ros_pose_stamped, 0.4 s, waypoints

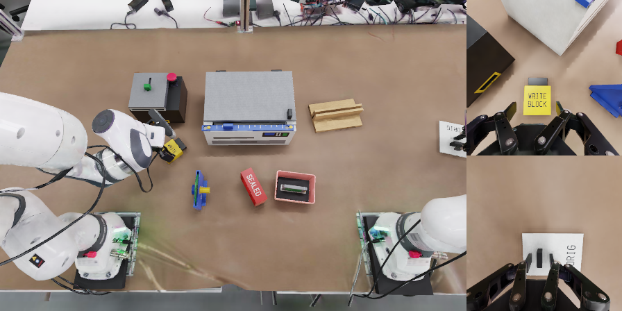R 337 -855 29, 0 0 -100, 97 -25 0, 41. L 316 320 59, 15 -18 -97, -77 -64 0, 85. Camera -14 35 938, 32 2 -95, 0 -100 -2
right_pose: {position: {x: 0.3368, y: -0.8546, z: 0.0286}, orientation: {x: -0.791, y: -0.612, z: 0.001, w: 0.001}}
right_gripper: {position: 0.0413}
left_pose: {position: {x: 0.3158, y: 0.3198, z: 0.0587}, orientation: {x: 0.900, y: -0.420, z: 0.108, w: 0.048}}
left_gripper: {position: 0.0848}

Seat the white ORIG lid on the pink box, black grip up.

right_pose: {position: {x: 0.3343, y: -0.8534, z: 0.0282}, orientation: {x: -0.792, y: -0.611, z: 0.003, w: -0.003}}
right_gripper: {position: 0.0017}
left_pose: {position: {x: 0.3160, y: 0.3199, z: 0.0587}, orientation: {x: 0.900, y: -0.420, z: 0.108, w: 0.048}}
